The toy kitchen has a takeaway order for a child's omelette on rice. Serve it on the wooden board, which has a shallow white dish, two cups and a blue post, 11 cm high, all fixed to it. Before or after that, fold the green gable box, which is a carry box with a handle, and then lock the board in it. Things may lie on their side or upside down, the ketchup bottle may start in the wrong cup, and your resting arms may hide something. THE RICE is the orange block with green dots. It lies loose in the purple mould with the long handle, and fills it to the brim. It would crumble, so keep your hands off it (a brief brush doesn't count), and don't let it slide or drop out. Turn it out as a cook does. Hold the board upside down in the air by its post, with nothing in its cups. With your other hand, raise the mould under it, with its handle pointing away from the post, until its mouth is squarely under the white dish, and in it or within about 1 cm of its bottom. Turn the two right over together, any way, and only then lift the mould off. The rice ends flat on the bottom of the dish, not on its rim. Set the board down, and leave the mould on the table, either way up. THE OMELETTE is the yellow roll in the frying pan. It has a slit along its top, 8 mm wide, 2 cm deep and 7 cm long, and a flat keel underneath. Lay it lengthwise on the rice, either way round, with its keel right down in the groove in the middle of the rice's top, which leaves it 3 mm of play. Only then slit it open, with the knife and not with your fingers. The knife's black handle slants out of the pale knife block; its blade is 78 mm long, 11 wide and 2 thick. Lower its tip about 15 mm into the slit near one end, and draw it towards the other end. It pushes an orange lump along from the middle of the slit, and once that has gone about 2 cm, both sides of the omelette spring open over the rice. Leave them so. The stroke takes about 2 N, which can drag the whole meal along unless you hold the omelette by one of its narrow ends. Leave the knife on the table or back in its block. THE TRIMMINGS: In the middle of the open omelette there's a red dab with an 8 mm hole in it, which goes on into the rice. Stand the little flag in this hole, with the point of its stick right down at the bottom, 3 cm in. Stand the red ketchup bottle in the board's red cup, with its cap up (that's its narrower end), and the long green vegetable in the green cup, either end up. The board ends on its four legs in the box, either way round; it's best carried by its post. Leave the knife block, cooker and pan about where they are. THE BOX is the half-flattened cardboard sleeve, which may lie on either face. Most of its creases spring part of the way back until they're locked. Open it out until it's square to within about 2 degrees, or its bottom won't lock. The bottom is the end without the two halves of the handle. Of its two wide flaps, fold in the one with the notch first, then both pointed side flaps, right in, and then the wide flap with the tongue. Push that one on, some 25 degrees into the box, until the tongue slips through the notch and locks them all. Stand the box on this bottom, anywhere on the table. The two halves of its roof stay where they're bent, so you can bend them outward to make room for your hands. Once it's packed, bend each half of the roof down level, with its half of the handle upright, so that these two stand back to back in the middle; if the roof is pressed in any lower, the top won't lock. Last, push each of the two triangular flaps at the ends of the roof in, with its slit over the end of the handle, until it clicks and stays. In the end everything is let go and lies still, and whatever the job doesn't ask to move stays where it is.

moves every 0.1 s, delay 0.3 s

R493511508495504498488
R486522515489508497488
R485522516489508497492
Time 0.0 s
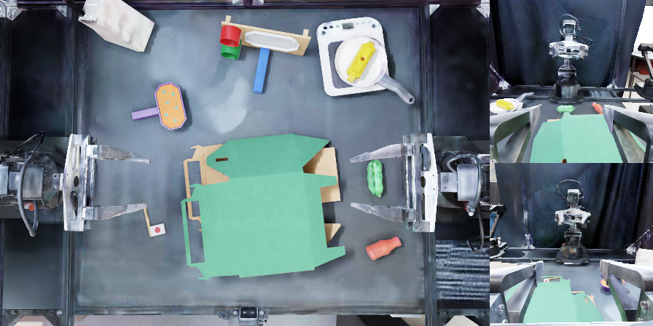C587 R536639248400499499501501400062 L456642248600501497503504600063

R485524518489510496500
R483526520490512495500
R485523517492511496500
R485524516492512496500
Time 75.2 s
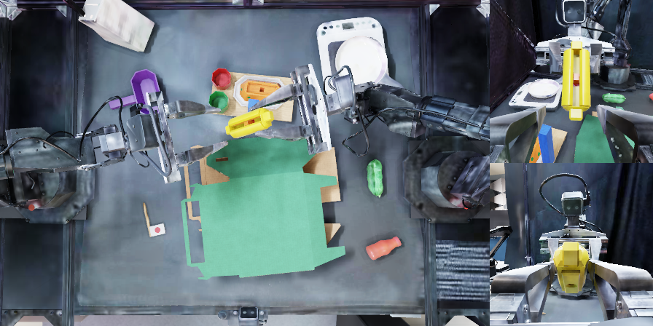C587 R498647274405478479522499402035 L486653272595521521479500598051

R499503501
hold
hold
hold
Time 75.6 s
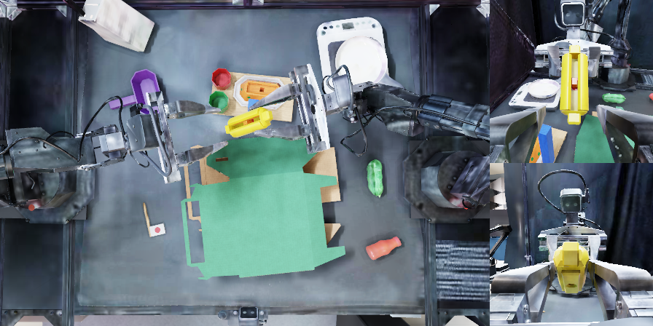C587 R497648274405478479522499402035 L486653272595521521479500598051

L508500500502499501500
L514501500503498501500
L513503499503498501500
L511504500
L511504503
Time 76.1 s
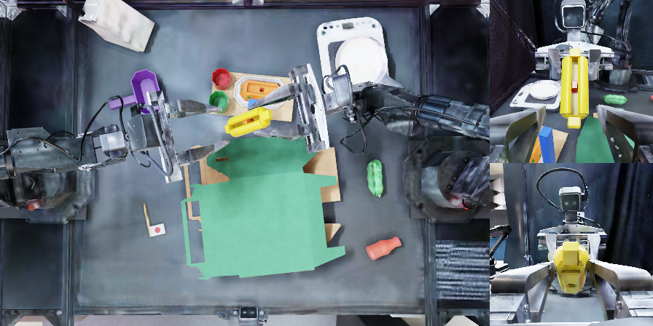C587 R497648275405478479522499402035 L487652273595521522478499598051

L511505503
L508504503
L508503503
L508503503
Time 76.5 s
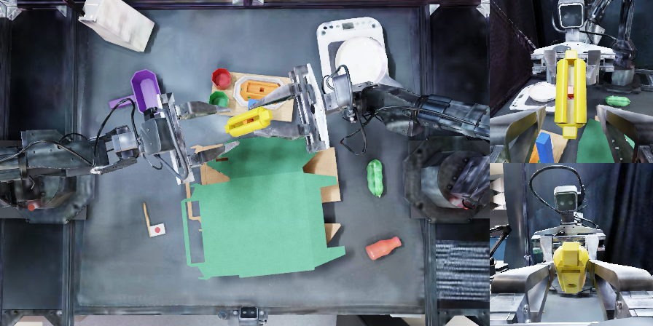C587 R497648275405478479522499402035 L491653273595521523477498597051

L506503503
L505503502
L505502502
L504501503
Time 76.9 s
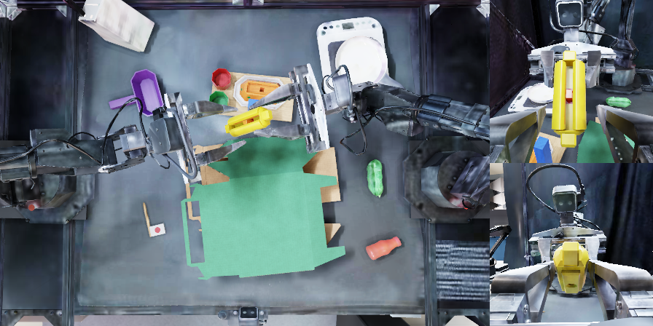C587 R497648275405478479522499402035 L494654273595521523477497597051

L503501502
L502502502500500501475
L500502503500499501475
L500502502501500501485
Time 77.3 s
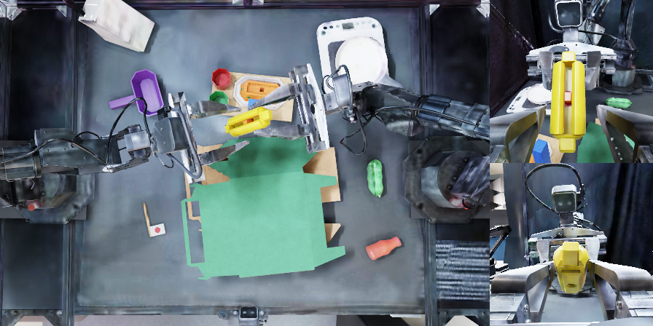C587 R497648275405478479522499402035 L495654273595521523477497597051

L500501501501500500492
L500502501500500500492
L500502500500500501492
L500502500
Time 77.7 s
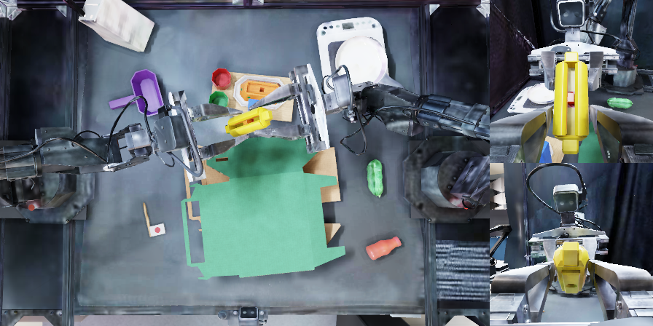C587 R497648274405478479522499402035 L495654274595522523477497597035

hold
hold
hold
R500499500500500500514
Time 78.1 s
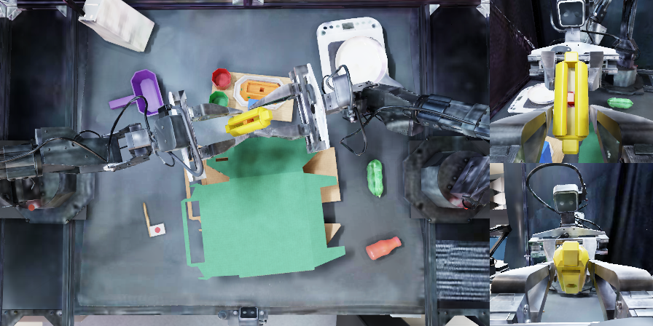C587 R497648275405478479522499402035 L495654274595522523477497597035

R500500500500500500514 L500502500
R500500500500500500511
hold
L500497500
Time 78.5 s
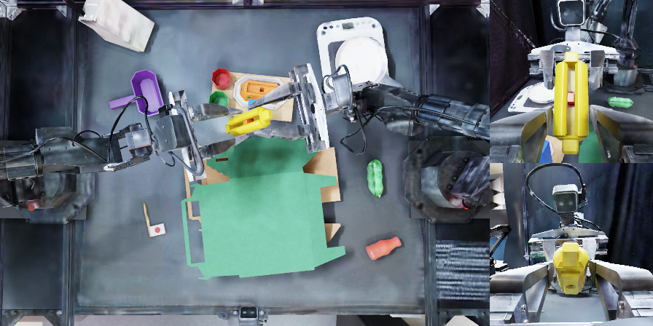C587 R497648275405478479521499402042 L495655274595522523476498597035

hold
L500498501
R511502501 L500498501
R519504503
R524506506
R518504504
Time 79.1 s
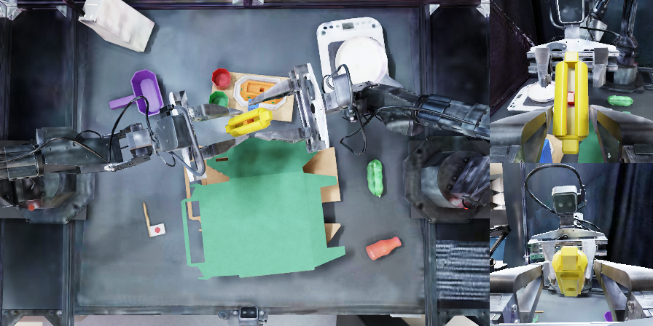C587 R498648275405478479522499402048 L495655274595523523477497597035

R516504502
R515505501
R515505501
R513504502
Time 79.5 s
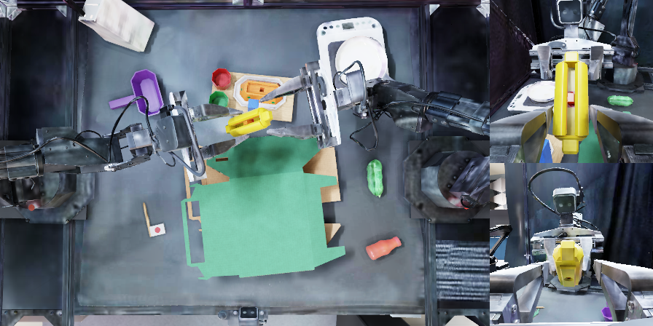C587 R503649276405478479522500402048 L495655274595523523477497597035

R512504501
R512505501
R512505502
R511504501
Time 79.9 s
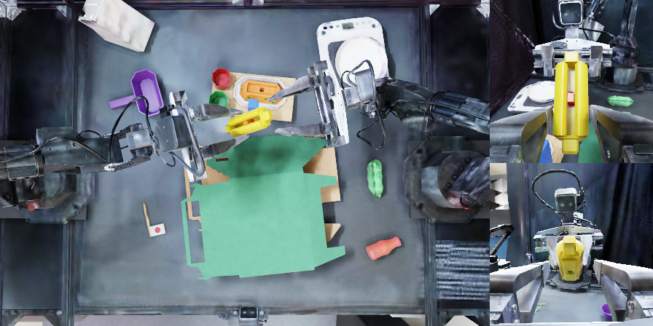C587 R507650277405478479522500402048 L496655274595523523477497597035

R509503501
R506503500
R504502500
R504503499
